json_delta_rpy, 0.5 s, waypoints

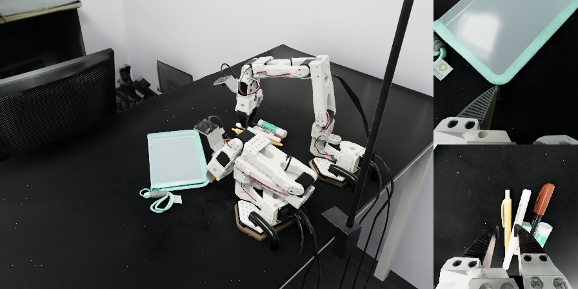R 215 -56 41, 4 0 -100, 36 -93 1, 20. L 123 127 26, 52 6 -85, 23 -97 6, 114. Camera -404 556 587, 63 -52 -58, -64 -77 0

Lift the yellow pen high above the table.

{"right": {"position": {"x": 10.9, "y": 5.9, "z": -28.5}, "rotation": {"roll": 0.5, "pitch": -1.6, "yaw": 0.0}}}
